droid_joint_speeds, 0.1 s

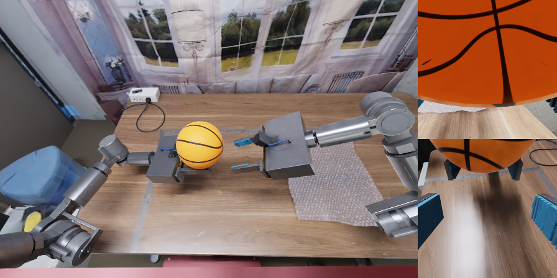R joints 146 -73 53 97 -103 78 -23, 320 -74 218, 15 80 -58, 98 -18 0, 74. L joints -110 -93 112 -67 -112 81 96, 331 7 194, -17 -94 29, -98 18 0, 74. Torso joints 182. Base. Head 0 52. Camera 60 1 620, 62 1 -78, 0 -100 -1

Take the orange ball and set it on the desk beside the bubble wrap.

[0.00, 0.00, 0.00, 0.00, 0.00, 0.00, 0.00, 0.00, 0.00, 0.00, 0.00, 0.00, 0.00, 0.00, 0.00, 0.00, 0.000, -0.001, -0.040, -0.07, 0.00, 0.00]
